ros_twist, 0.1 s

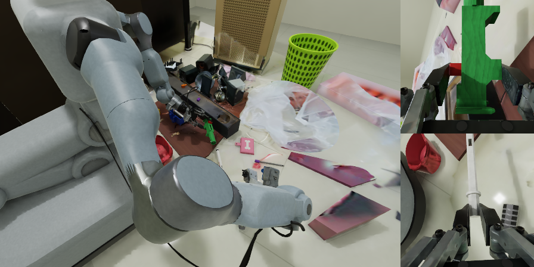R 209 -449 186, 0 67 -74, 69 -54 -49, 14. L 420 -97 134, 36 -86 -37, -49 16 -86, 57. Camera -97 -660 893, 43 53 -74, 77 -63 0

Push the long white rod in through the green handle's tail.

right_twist: {linear: {x: 0.012, y: 0.036, z: -0.002}, angular: {x: 0.00, y: 0.00, z: 0.00}}
right_gripper: {position: 0.000}
left_twist: {linear: {x: 0.000, y: 0.000, z: 0.000}, angular: {x: 0.00, y: 0.00, z: 0.00}}
left_gripper: {position: 0.017}
